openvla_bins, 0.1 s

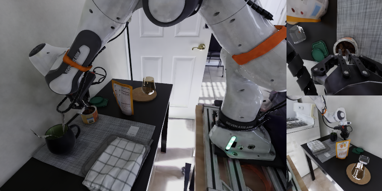R -290 54 763, 21 61 77, -31 78 -54, 19. Camera 534, -4 -84 -54

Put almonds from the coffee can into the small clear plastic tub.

129 130 130 128 129 129 54
